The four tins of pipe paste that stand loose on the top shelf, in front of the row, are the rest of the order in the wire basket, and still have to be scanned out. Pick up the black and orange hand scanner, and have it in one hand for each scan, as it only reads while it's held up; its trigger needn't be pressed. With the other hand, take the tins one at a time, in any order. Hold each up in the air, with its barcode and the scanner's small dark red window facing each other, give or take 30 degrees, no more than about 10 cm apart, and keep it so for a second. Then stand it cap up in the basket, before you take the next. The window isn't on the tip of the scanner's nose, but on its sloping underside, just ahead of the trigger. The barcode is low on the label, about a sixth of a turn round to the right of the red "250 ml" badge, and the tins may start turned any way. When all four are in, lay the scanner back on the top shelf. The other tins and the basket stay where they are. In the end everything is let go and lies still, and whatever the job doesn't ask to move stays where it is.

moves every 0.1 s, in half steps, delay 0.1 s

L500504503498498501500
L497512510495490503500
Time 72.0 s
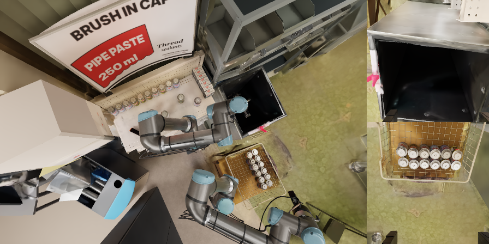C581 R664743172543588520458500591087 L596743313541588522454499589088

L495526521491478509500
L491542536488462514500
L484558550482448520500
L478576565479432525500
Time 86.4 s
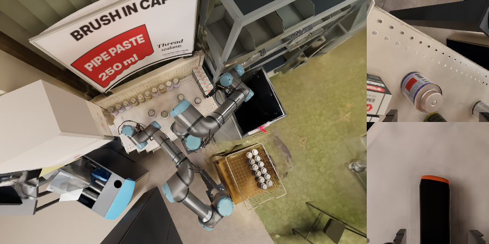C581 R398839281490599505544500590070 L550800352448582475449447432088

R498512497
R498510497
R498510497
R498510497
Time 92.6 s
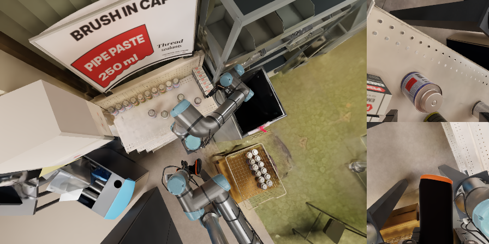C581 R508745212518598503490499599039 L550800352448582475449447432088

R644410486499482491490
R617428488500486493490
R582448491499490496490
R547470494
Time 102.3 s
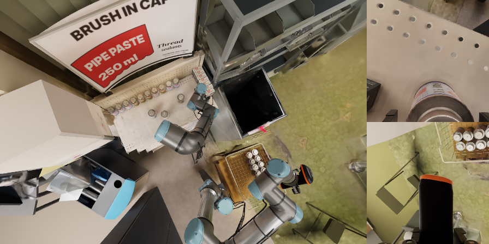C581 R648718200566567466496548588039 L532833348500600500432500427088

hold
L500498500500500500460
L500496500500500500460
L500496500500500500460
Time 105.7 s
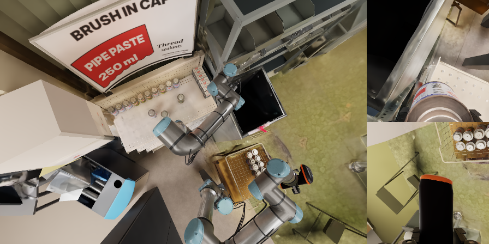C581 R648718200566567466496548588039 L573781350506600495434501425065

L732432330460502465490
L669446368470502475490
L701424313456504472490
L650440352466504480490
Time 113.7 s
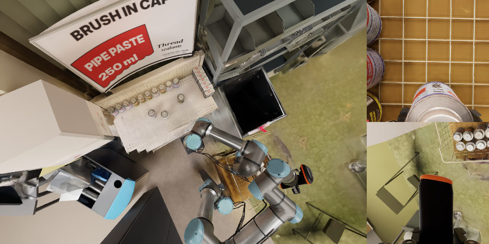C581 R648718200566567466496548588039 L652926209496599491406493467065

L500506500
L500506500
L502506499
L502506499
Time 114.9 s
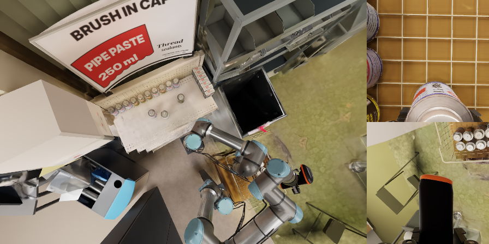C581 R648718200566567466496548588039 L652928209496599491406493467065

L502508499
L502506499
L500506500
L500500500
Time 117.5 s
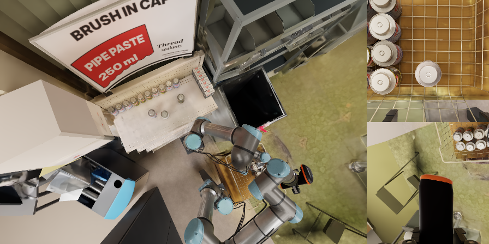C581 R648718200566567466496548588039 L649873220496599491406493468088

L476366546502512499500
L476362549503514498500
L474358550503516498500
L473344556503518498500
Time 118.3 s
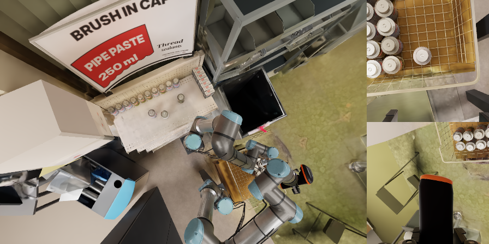C581 R648718200566567466496548588039 L643836233497600493402495480088

L467352575503520498500
L463346590503522498500
L469380574502516499500
L466380580503516498500
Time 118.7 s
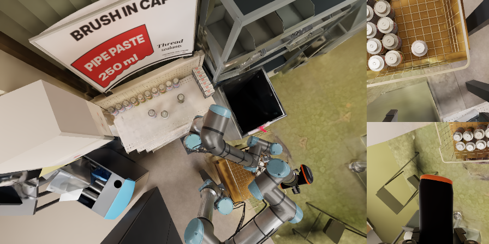C581 R648718200566567466496548588039 L640820241497600495401496488088

L462382591503516498500
L456376607503520498500
L451374624503522498500
L460404599503516498500
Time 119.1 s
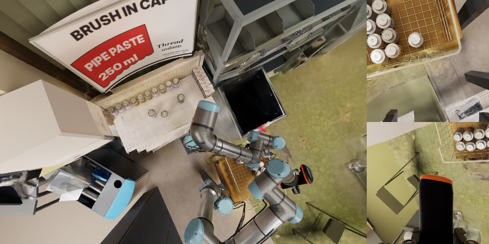C581 R648718200566567466496548588039 L636805252497600496400497495088

L458406606503516498500
L454408614503518498500
L450404629503520498500
L444398643503520498500
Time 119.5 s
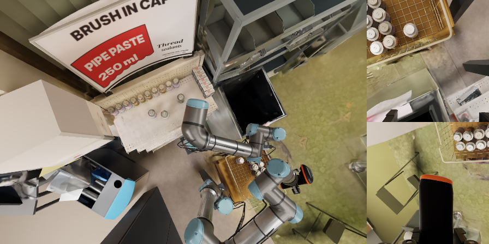C581 R648718200566567466496548588039 L630793265498600498400498503088

L457422612502516499500
L455420616503516498500
L453418620503518498500
L447410633502520496500
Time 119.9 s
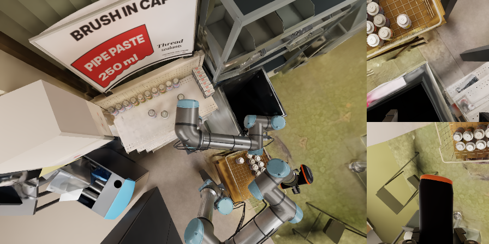C581 R648718200566567466496548588039 L625783280499600499401499511088

L456428607502516496500
L468448576502510499500
L480470544
L489484523
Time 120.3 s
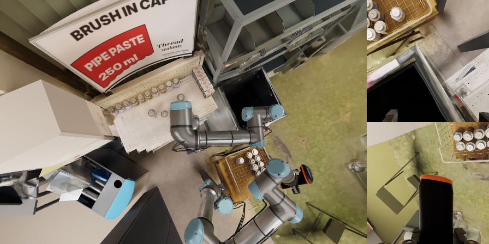C581 R648718200566567466496548588039 L620774293500600500402500518088

L495492511
L499496506
hold
hold
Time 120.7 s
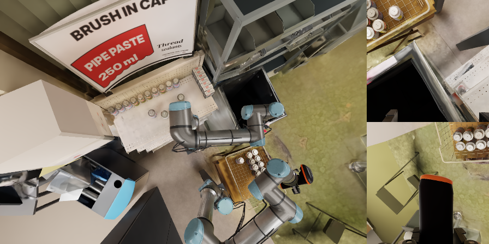C581 R648718200566567466496548588039 L619773295500600500402500518088

hold
L499504506
L491510526499500498500
L481520556499500496500
L463532593
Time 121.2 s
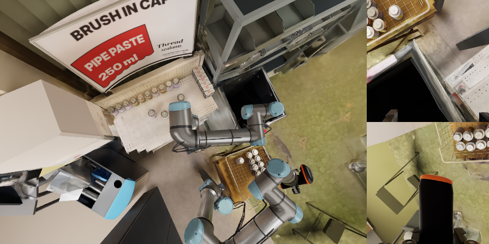C581 R648718200566567466496548588039 L618773297500600500402500518088

L441544628500500493500
L414556662503500490500
L385566690505502489500
L353574708506502488500
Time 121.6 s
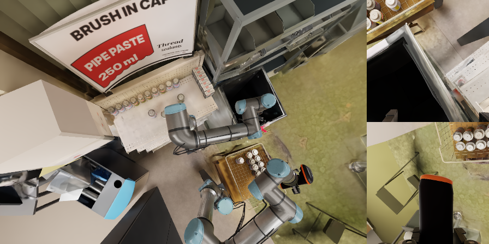C581 R648718200566567466496548588039 L612777311502600500402502518088

L375560663506502491500
L349564664507500490500
L319570663509500491500
L350556627507500493500
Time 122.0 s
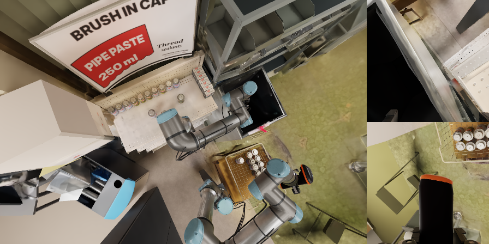C581 R648718200566567466496548588039 L596785333507600503402506519088

L314564632510500493500
L282568625514500495500
L320556596512500496500
L287562590515500497500
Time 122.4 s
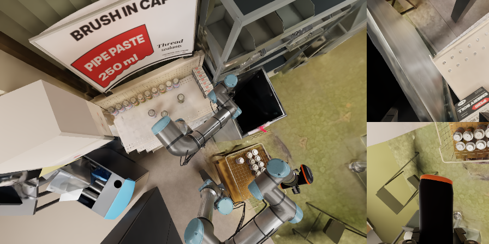C581 R648718200566567466496548588039 L574793350510599507402508519088

L262566576516500498500
L307552556513500498500
L285556543516500501500
L272558525515500504500
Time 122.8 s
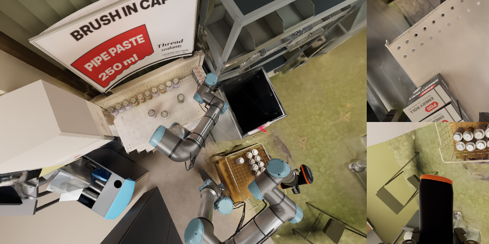C581 R648718200566567466496548588039 L549800360511599513402508519088

L256560509516500506500
L253560491517500507500
L269556475516500508500
L299548466513500508500
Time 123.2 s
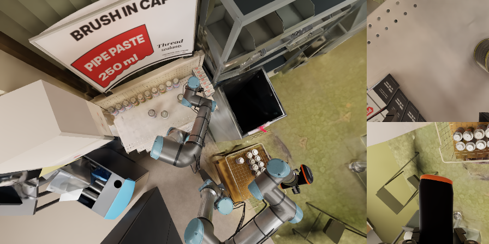C581 R648718200566567466496548588039 L520807363509598520402505520088

L337540464510500507500
L384528468508500504500
L428518478505500504500
L460510485
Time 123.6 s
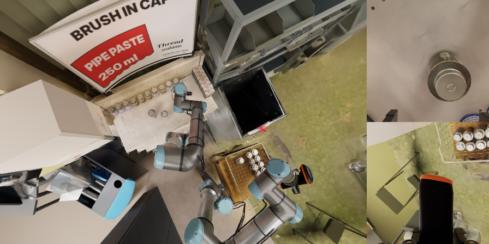C581 R648718200566567466496548588039 L499812359506597524402501520088

L480506492
L490504497
L496502498
hold
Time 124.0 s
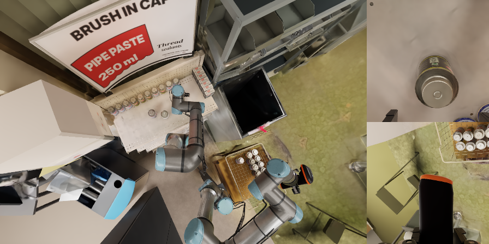C581 R648718200566567466496548588039 L496813358505597525402500520088

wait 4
L500512500496500501500
L499524498491500501500
L500536497487500502500
L499542496482500503500
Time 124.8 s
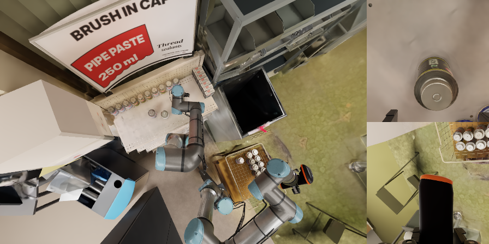C581 R648718200566567466496548588039 L495814357505597524402500520088

L499546496481500504500
L498548497481498504500
L499540498485498503500
L499538498485500503500
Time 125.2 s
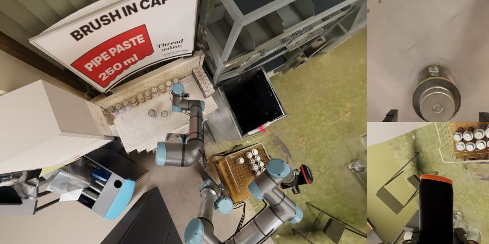C581 R648718200566567466496548588039 L495819357503599517402500520088

L499534498485500503500
L499534498485500503500
L499532498487500502500
L500530497487500502500
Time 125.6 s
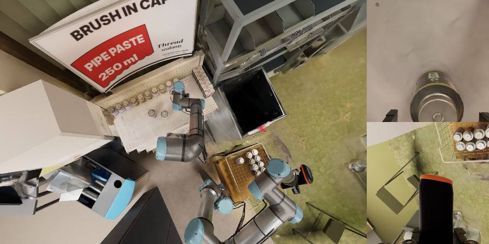C581 R648718200566567466496548588039 L495824357502599511402500520088

L500528497488500501500
L500526497490500503500
L499522498491500501500
L499520498491500501500
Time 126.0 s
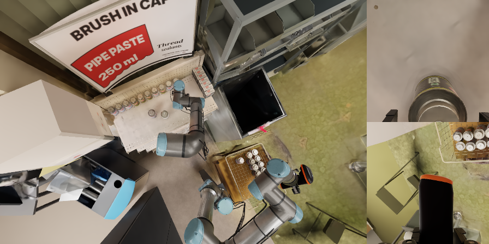C581 R648718200566567466496548588039 L495827356501600506402500520088

L500518500491500501500
L500516500494500502500
L500516500494500502500
L500514500
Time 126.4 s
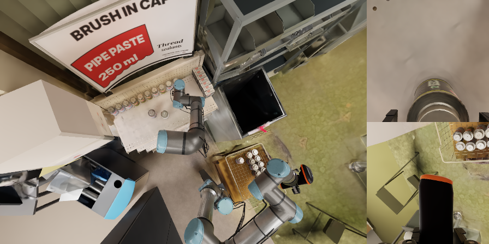C581 R648718200566567466496548588039 L495830356501600503402500520088

L500512500494500502500
L500510500
L500510500
L500508500
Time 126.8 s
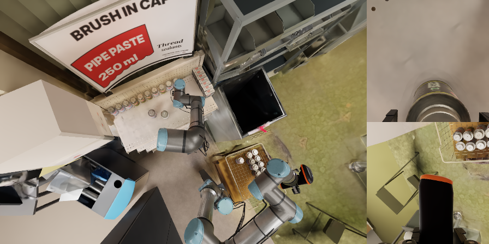C581 R648718200566567466496548588039 L495831356500600501402500520088

L500508500
L500508500
L501508502
L501508502
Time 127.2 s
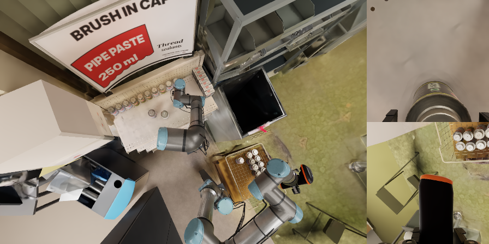C581 R648718200566567466496548588039 L495832356500600500402500520088

L500510500
L500510500
L500508500500500500460
L500504500500500500460
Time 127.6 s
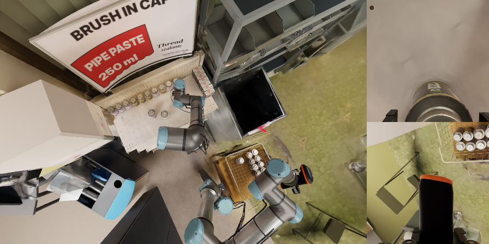C581 R648718200566567466496548588039 L495833356500600500402500520088

L500502500500500500460
hold
L500498500500500500460
L500496500500500500460
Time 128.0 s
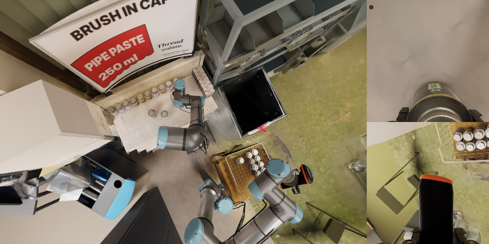C581 R648718200566567466496548588039 L495833356500600500402500520066

L500496500500500500460
L500496500500500500460
hold
hold
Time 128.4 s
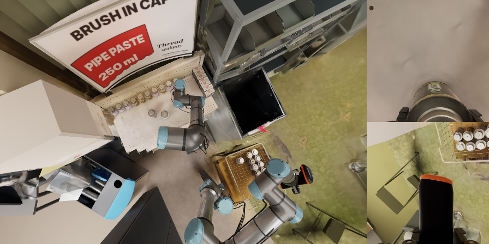C581 R648718200566567466496548588039 L495833356500600500402500520066

L501456502
L501416502
L501378502500496500490
L500354500500494500490
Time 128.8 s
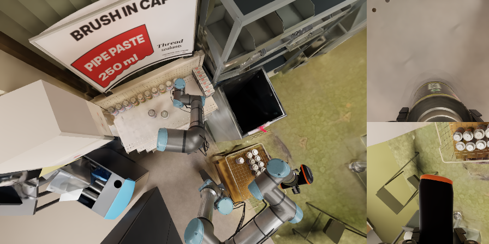C581 R648718200566567466496548588039 L495829356500600500402500520066

L512342504500488500490
L523338505500484500490
L549346514500480500490
L572358522500478500490
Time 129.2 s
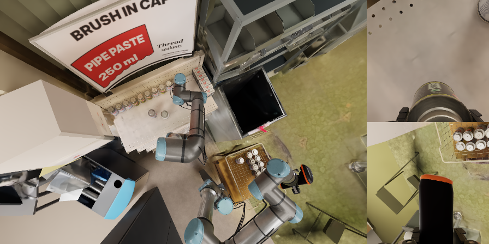C581 R648718200566567466496548588039 L496811357500600500401500516066

L598374531500478500490
L614388536500478500490
L627398540500478500490
L633404543500478500490
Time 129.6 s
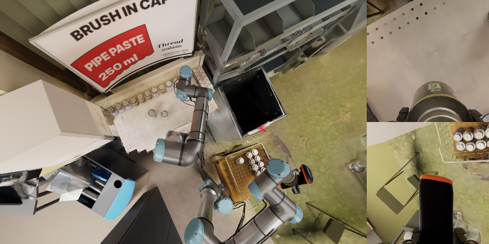C581 R648718200566567466496548588039 L507795360500600500400500507066

L604430532500484500490
L572454522500488500490
L541474513500494500490
L521488505
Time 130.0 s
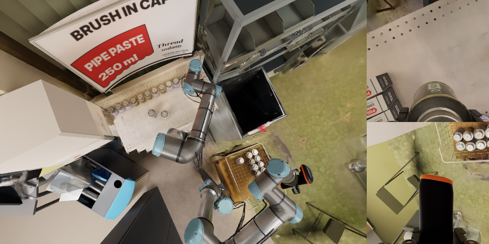C581 R648718200566567466496548588039 L519785364500600500400500499066

L510496503
L506498501
hold
hold
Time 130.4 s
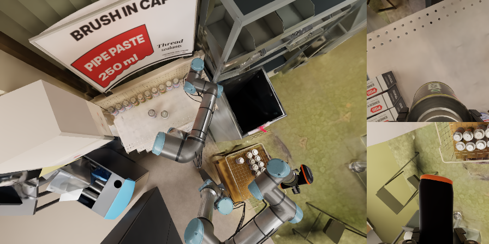C581 R648718200566567466496548588039 L521784365500600500400500498066

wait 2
L503502500
L517500500499498496490
L542496500498494494490
L574492497497490490490
L607486495497486485490
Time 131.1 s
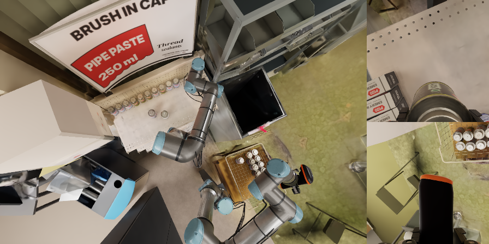C581 R648718200566567466496548588039 L523784365501600500400501498066

L638480487493484480490
L669474478491480477490
L695468467489478474490
L718462451482476471490
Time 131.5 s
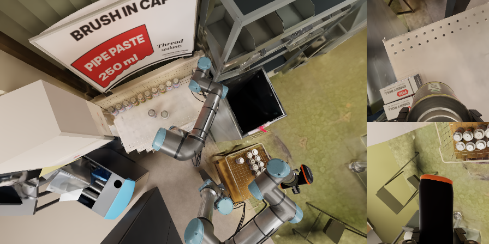C581 R648718200566567466496548588039 L539782363508600498401508491066

L737456432476474470490
L750448410471472469490
L694458424477478477490
L700452405472478478490
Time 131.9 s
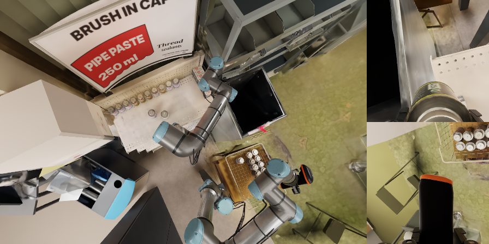C581 R648718200566567466496548588039 L566777356521597491404519479066

L705446384466478480490
L724434353457476481490
L677446376465482486490
L681438354457482489490
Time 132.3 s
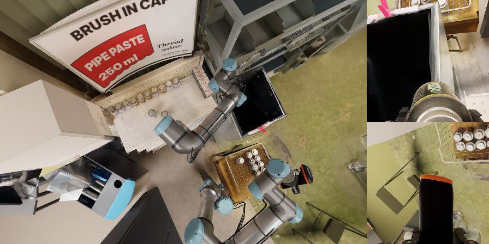C581 R648718200566567466496548588039 L594770341532592479409523466066

L679430331453482492490
L641444360462486495490
L646434332454486498490
L644426309450486502490
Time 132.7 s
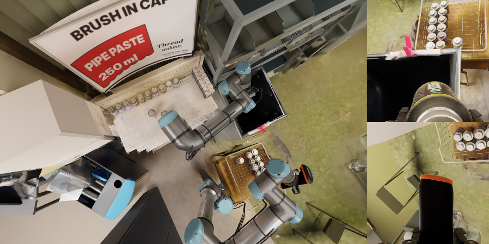C581 R648718200566567466496548588039 L612764325536587467412520457066

L611438342458490503490
L613428317453490506490
L606420297449492512490
L603410269444492518490
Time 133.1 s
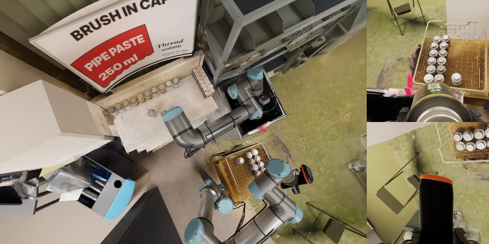C581 R648718200566567466496548588039 L627756305537580453414510450066

L577426312454494515490
L566422303453496521490
L552420301454498525490
L543414288450500530490
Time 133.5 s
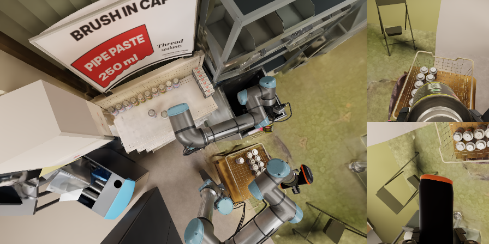C581 R648718200566567466496548588039 L638746280533571438416493447066

L532412283450502533490
L520412290454504535490
L510418307458506535490
L501426330464506533490
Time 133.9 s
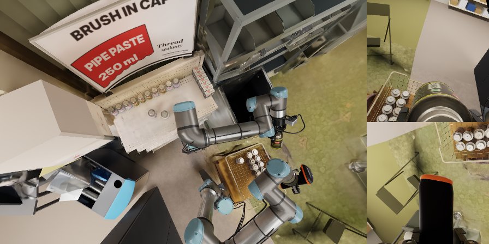C581 R648718200566567466496548588039 L642736255524561425418471451066

L496436356471506528490
L492450385477506523490
L492462417483504517490
L494476447488504511490
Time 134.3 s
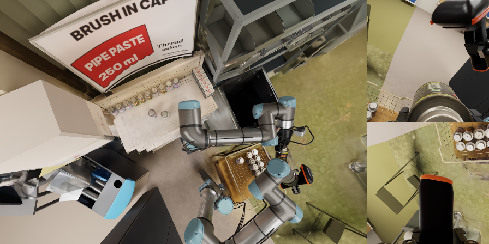C581 R648718200566567466496548588039 L642729236515553417421455457066

L496486471493502505490
L498492487
L500494493
L500496497
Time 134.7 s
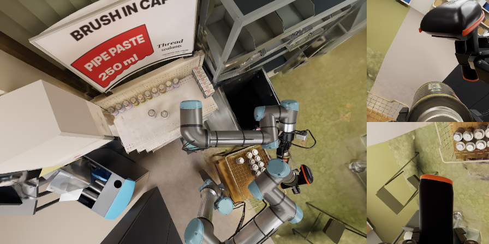C581 R648718200566567466496548588039 L642727232512551415423451460066

hold
hold
hold
hold
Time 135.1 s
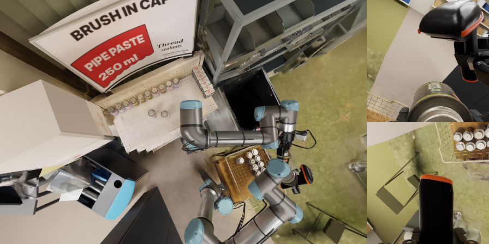C581 R648718200566567466496548588039 L642726231512550415422451460066

hold
hold
hold
hold
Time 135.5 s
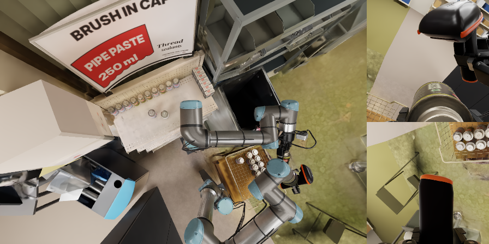C581 R648718200566567466496548588039 L642726231513550414422451460066

hold
hold
hold
L506512498501500502490
